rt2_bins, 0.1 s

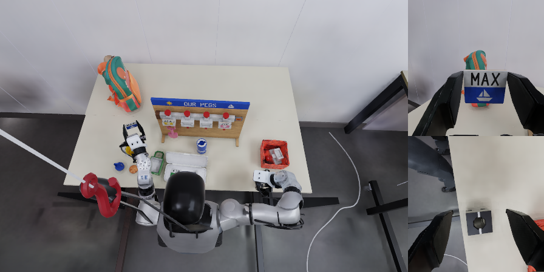R 186 -292 59, 13 43 -89, 99 -12 8, 60. L 346 271 258, 88 41 23, 42 -91 0, 47. Camera -107 -45 1069, 46 1 -89, 4 -100 1

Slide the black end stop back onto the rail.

0 129 127 128 126 129 130 65 128 128 128 128 128 128 248
